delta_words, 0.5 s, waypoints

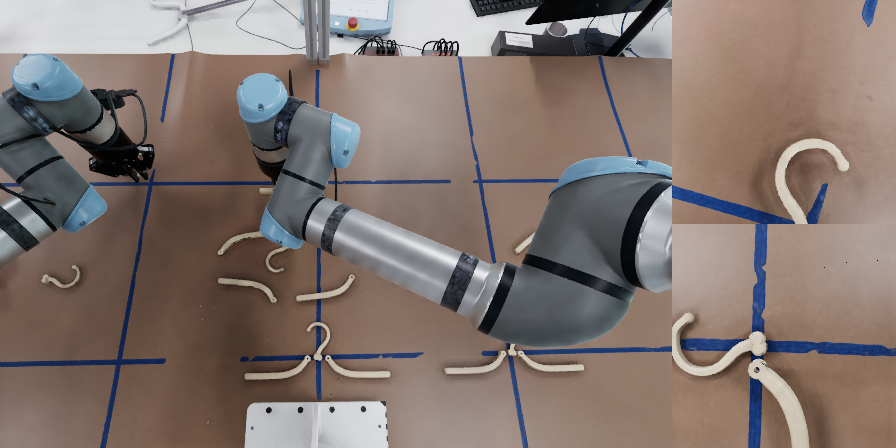R -102 759 375, 0 100 -1, 6 -1 -100, 11. L -432 757 404, 0 100 0, 96 0 29, 17. Camera 798, 2 93 36, 100 -2 0

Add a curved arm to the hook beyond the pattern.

R left 3 down 11 away 1 tipaway 0 close 11 L right 13 down 9 near 7 cw 3 close 17
